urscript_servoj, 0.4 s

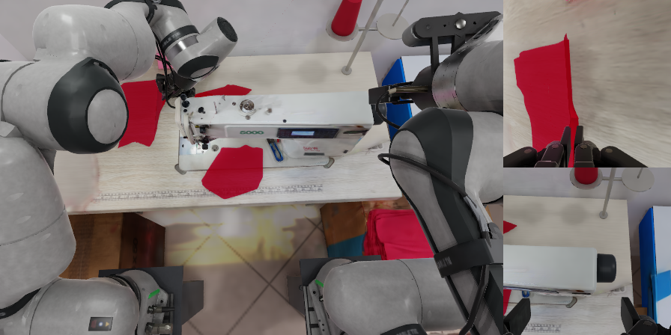R joints -1 -63 -9 -162 -7 127 -6, 353 -333 399, 48 -2 -88, 3 -100 4, 89. L joints -5 43 -16 -98 52 112 -50, 601 211 46, -1 63 -78, -5 -78 -63, 9. Camera 47 -31 896, 33 -3 -94, -6 -100 1
servoj([-0.0100, -1.1063, -0.1501, -2.8298, -0.1202, 2.2240, -0.1130]) # right
rq_move(1) # right
servoj([-0.0922, 0.7518, -0.2840, -1.7129, 0.9005, 1.9466, -0.8717]) # left
rq_move(230) # left

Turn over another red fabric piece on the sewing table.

servoj([-0.1376, 0.8150, -0.2575, -1.6406, 0.9239, 1.9105, -0.9150]) # left
rq_move(255) # left
